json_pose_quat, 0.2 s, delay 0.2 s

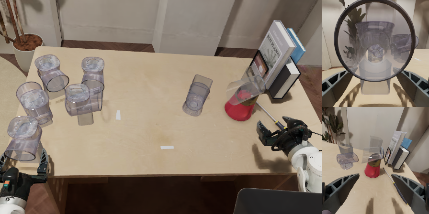R 521 -264 168, 92 12 -37, 20 -96 18, 85. L 398 490 41, 100 5 -6, 5 -100 0, 83. Camera -27 188 851, 63 -10 -77, 2 -99 14
{"right": {"position": [0.521, -0.264, 0.168], "rotation": [0.018, 0.816, 0.138, 0.561], "gripper": 0.085}, "left": {"position": [0.398, 0.490, 0.041], "rotation": [0.019, -0.727, -0.017, -0.686], "gripper": 0.083}}

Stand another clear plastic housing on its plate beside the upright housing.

{"right": {"position": [0.521, -0.264, 0.169]}, "left": {"position": [0.411, 0.490, 0.039], "rotation": [0.018, -0.725, -0.020, -0.688], "gripper": 0.030}}
